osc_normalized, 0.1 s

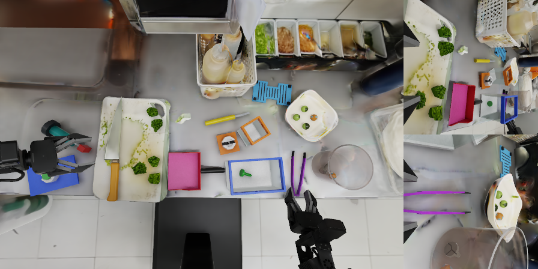R 191 -337 30, 81 -11 -58, -14 -99 -1, 50. L 320 300 151, 18 -82 -54, -98 -21 0, 61. Camera 293 -6 707, 14 -1 -99, 0 -100 1

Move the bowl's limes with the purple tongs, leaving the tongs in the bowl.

[0.007, 0.012, -0.023, 0.001, 0.005, 0.013, 0.05, 0.000, 0.000, 0.000, 0.000, 0.000, 0.000, -0.18]
